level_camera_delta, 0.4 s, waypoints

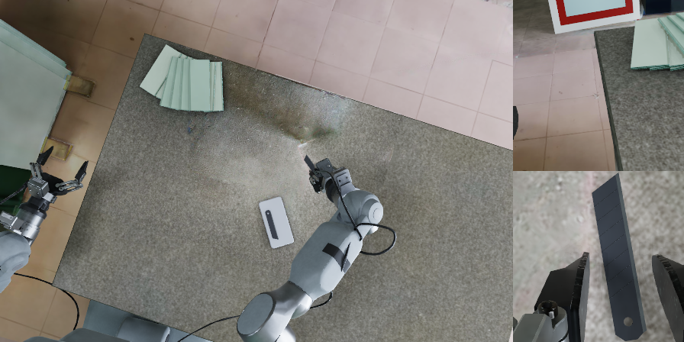R 177 1199 112, -20 90 39, 89 0 45, 35. L -526 1061 148, 36 29 89, 92 1 -38, 100. Camera 1226, -1 100 9, 100 1 0

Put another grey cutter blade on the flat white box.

R498510502500500500501
